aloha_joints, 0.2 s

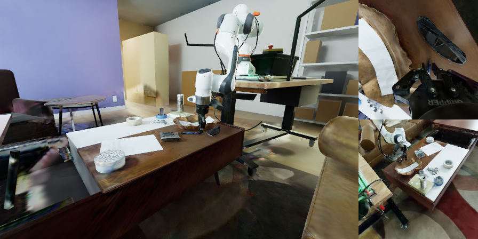R joints 31 82 -10 -80 12 154 47, 542 190 27, -10 -14 -99, 48 86 -17, 28. Camera 1119 895 330, -50 -83 -26, -86 51 0
[0.541, 1.431, -0.175, -1.396, 0.213, 2.681, 0.813, 0.31]

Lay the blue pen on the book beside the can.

[0.530, 1.468, -0.165, -1.354, 0.218, 2.714, 0.806, 0.32]
